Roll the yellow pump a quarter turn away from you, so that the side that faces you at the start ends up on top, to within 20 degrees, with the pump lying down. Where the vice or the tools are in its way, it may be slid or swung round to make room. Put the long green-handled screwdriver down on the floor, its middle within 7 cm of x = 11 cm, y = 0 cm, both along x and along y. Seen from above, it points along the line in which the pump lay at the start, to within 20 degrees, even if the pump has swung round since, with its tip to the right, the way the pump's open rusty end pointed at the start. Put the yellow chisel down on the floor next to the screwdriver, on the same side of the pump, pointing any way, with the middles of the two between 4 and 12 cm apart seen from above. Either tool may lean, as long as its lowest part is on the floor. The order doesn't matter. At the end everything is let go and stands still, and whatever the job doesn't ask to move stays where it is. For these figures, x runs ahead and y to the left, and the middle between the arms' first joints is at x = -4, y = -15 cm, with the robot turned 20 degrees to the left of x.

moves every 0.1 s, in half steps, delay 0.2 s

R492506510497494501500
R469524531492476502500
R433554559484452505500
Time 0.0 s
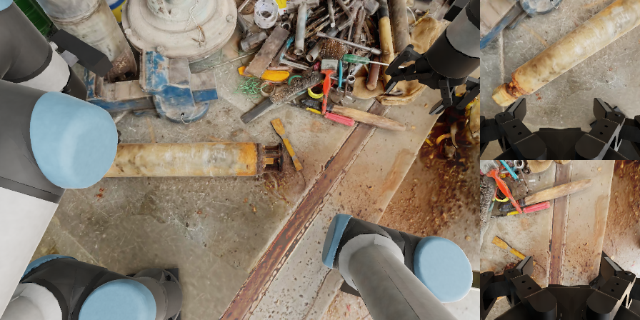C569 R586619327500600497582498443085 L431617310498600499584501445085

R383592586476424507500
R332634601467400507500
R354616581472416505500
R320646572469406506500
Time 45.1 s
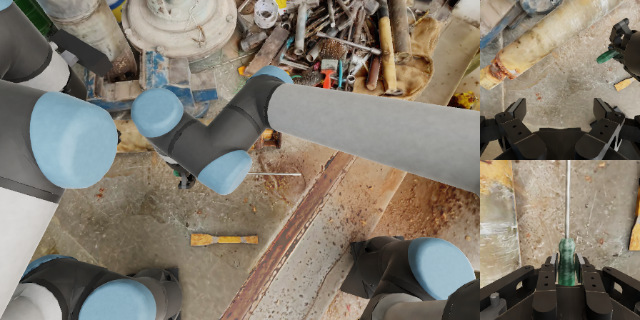C569 R467662297502600500499500400022 L431617310498600499584501445085

R490506432
R495506463
R499504481
R500504491
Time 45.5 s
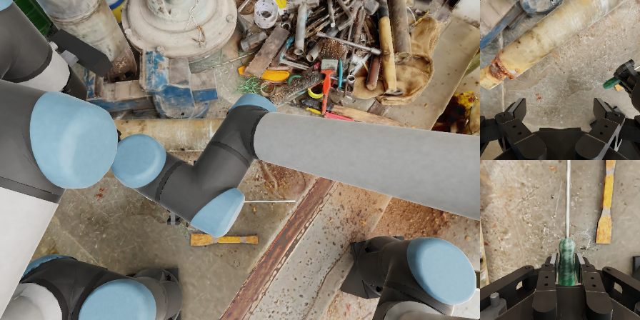C569 R464663284503600500500500400022 L431617310498600499584501445085

hold
hold
R502500505
R502500505
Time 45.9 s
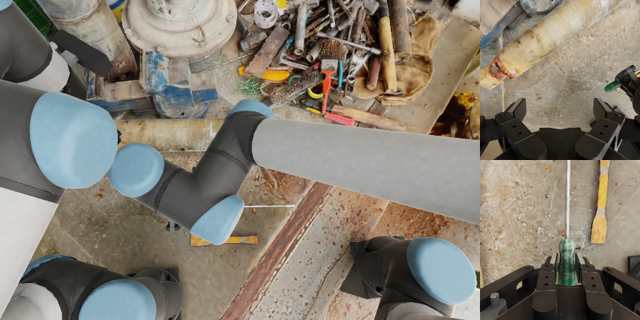C569 R464663282503600500501500400022 L431617310498600499584501445085

R502500505
R502500505
R500500504
hold
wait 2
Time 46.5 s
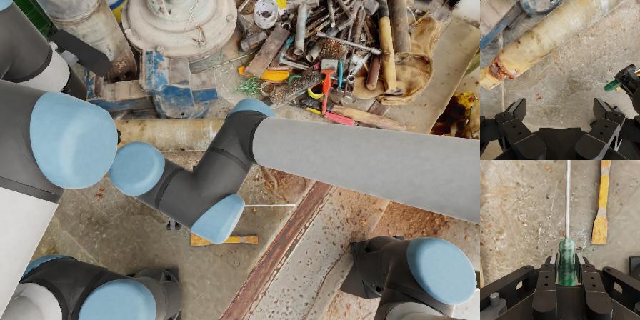C569 R465663283503600500500500400022 L431617310498600499584501445085

R500512500
R498524499
R498536499
R501544498
R501550498
R501548498
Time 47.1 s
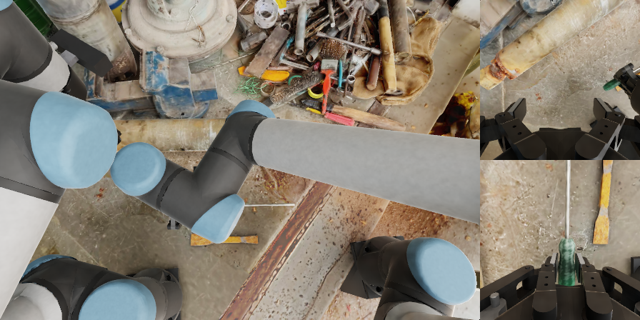C569 R464666283503600500500500400022 L431617310498600499584501445085

R501548498
R501550498
R502550497
R502550497
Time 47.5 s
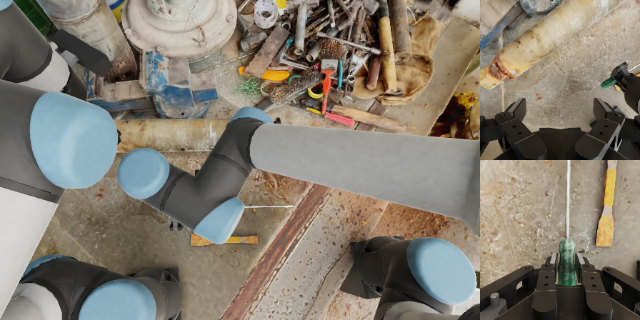C569 R464671283503600500500500400022 L431617310498600499584501445085

R502548497
R502544497
R501538498
R501536498
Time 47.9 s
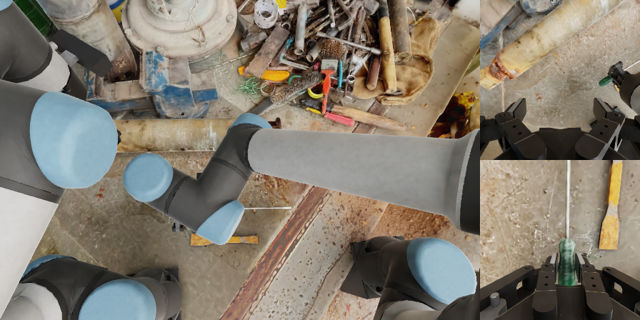C569 R464676283503600500500500400022 L431617310498600499584501445085

R501534498
R502532497
R502530497
R502526497
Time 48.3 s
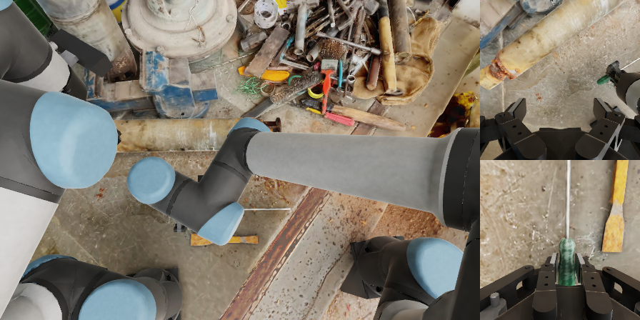C569 R464680283503600500500500400022 L431617310498600499584501445085

R502524497
R502522497
R502522497
R502520497
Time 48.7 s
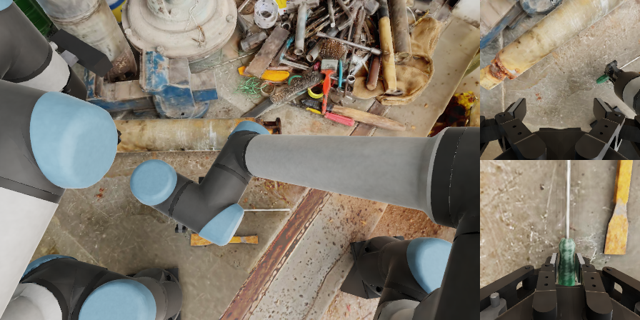C569 R464683283503600500500500400022 L431617310498600499584501445085

R501518498
R501516498
R501516498
R502514497
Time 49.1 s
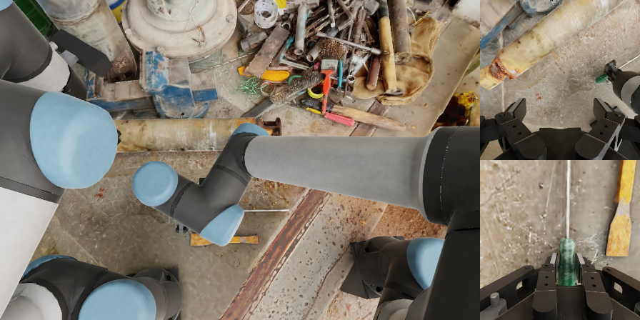C569 R464684283503600500500500400022 L431617310498600499584501445085

R502514497
R502514497
R502514497
R502514497
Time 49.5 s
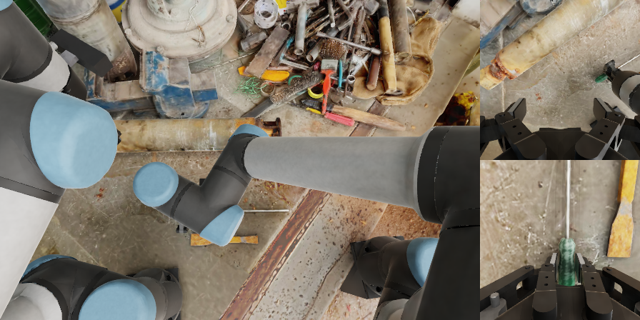C569 R464686283503600500500500400022 L431617310498600499584501445085

R502514497
R502514497
R502512497
R502512497
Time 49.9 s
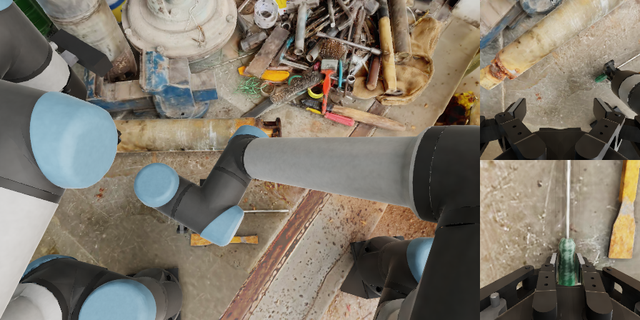C569 R464687283503600500500500400022 L431617310498600499584501445085

R502512497
R501510498
R501508498
R501506498
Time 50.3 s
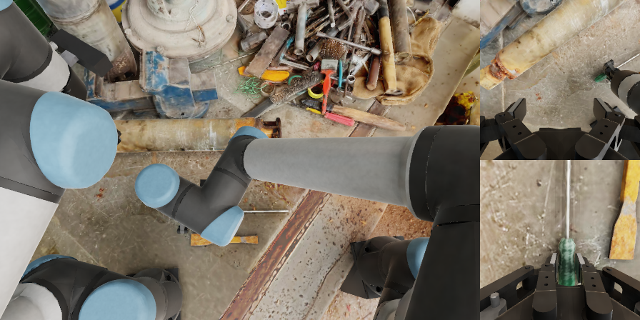C569 R464688283503600500500500400022 L431617310498600499584501445085

R502506497
R502504497
R501504498
R501504498
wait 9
R501502498500500500528
R501502498500500500528
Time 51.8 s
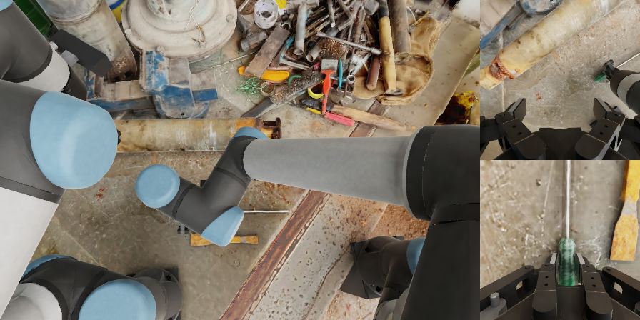C569 R464688283503600500500500400022 L431617310498600499584501445085

R501502498500500500528
R501502498500500500528
R501502498500500500526
R501500498500500500511
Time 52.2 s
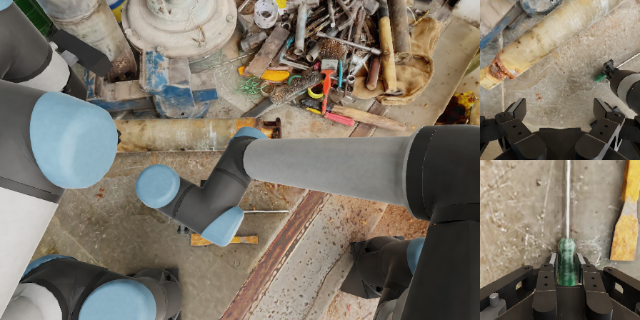C569 R464688283503600500500500400038 L431617310498600499584501445085

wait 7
R500488500
R500476500
R500464500
R497454501
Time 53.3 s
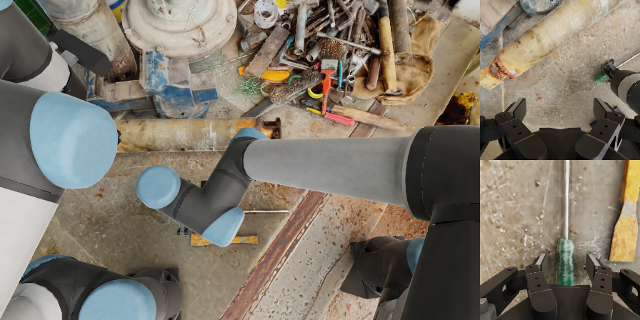C569 R465688283503600500500500400050 L431617310498600499584501445085

R497450501
R496448503
R496446503
R496446503
